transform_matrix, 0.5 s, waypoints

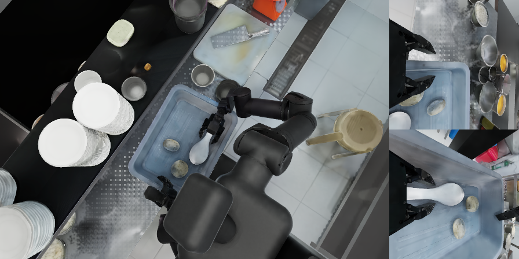R 162 -231 28, -6 62 -79, 100 10 0, 59. L 244 106 117, 58 5 -81, 9 -100 0, 71. Camera 149 -95 1260, 8 -12 -99, -83 -56 0
right matrix: -0.077 0.995 -0.057 0.162 0.782 0.096 0.616 -0.231 0.619 0.003 -0.786 0.028; gripper: 0.059
left matrix: 0.811 0.086 0.578 0.244 0.068 -0.996 0.054 0.106 0.581 -0.005 -0.814 0.117; gripper: 0.071

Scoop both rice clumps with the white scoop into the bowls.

right matrix: -0.079 0.995 -0.057 0.162 0.781 0.097 0.617 -0.231 0.620 0.004 -0.785 0.028; gripper: 0.055
left matrix: 0.812 0.087 0.578 0.243 0.068 -0.996 0.054 0.106 0.580 -0.004 -0.814 0.117; gripper: 0.070
